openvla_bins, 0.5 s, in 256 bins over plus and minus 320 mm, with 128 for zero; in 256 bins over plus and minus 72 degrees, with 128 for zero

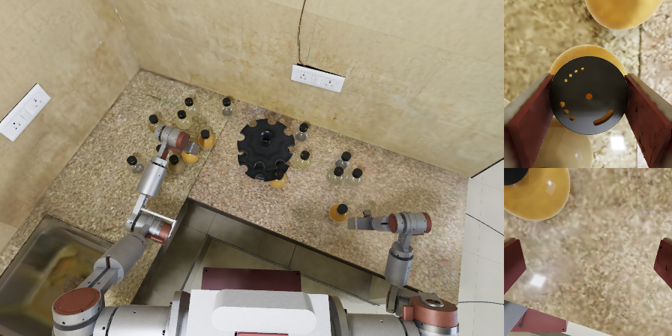R 440 229 1222, -1 20 98, 100 3 1, 84. L -291 -87 1377, 12 13 98, 93 34 -16, 41. Camera 1300, 2 -44 -90

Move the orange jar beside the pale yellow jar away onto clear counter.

128 128 128 128 128 128 255 128 125 121 128 128 128 107
